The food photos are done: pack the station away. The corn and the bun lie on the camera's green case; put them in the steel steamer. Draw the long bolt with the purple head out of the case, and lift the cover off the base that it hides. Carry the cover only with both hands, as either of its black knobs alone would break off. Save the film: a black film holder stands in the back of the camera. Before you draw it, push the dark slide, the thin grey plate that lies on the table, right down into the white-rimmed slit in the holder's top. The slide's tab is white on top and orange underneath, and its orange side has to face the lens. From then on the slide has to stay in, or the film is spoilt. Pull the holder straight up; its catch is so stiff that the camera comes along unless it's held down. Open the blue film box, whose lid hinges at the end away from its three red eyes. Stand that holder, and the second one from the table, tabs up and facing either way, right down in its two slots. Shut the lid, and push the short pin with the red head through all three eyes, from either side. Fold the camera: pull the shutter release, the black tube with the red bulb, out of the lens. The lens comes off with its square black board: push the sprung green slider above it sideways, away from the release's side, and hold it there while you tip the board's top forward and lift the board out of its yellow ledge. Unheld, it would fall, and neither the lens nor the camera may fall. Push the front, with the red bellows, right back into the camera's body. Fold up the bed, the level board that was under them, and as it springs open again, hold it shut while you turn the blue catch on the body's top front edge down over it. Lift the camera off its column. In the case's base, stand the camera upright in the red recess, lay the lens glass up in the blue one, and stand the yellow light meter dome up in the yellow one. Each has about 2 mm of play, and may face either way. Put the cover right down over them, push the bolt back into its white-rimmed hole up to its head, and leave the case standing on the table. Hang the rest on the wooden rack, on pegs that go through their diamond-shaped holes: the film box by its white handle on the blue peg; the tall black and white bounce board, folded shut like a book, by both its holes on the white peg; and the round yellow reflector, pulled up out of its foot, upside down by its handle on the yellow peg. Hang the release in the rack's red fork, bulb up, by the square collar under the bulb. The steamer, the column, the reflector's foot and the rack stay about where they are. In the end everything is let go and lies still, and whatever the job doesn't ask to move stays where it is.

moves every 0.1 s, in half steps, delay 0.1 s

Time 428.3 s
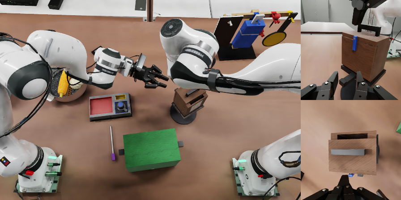C565 R542702365530595507420529447000e614605290 L522725374592526471472491404044e403624330

R468496499494496508500 L413516520489490532524
R466496501494496510500 L411518523489488532512
R466496501494498510500 L415518520489488530500
R468496501496498508500 L413518522489486530500
R474500503496498506500 L411518525489486530500
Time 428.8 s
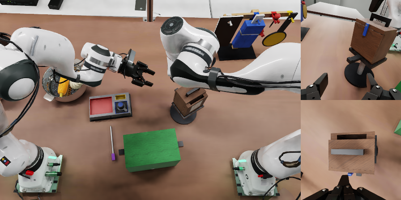C565 R541701365529596506421527446000e614605290 L506728381589539479487478403074e397618326

R480504503 L417516522489488528500
R486508502 L415516524489486528500
R490508504 L413516526489484528500
R496506502 L417516526491484528500
L415514526491482528500
